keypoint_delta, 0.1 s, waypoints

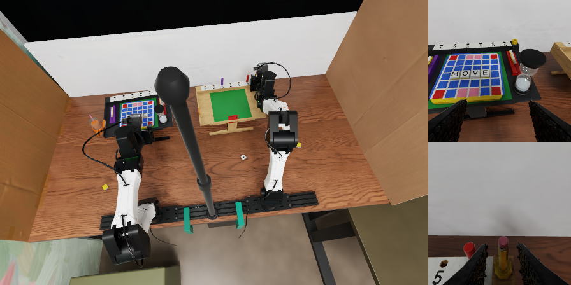R 194 802 825, -14 26 96, 99 1 14, 29. L -321 752 493, -5 38 92, 100 2 5, 61. Camera 1011, -2 88 48, 100 2 0

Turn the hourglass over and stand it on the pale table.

R519444449497492502507492502 L536509540513500498503504502
